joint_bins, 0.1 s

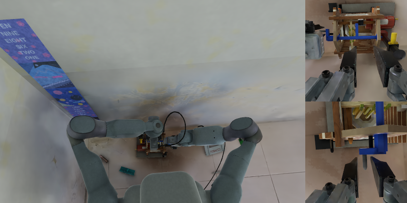R joints 19 53 -103 101 54 -29 -3, 363 -98 149, 11 25 -96, 99 -6 10, 19. L joints -34 -68 87 -107 7 -8 65, 354 15 319, 1 0 -100, 6 100 0, 22. Camera 64 36 1572, 41 -3 -91, -8 -100 -1

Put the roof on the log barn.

134 123 127 135 128 126 126 47 128 128 128 128 128 128 128 52
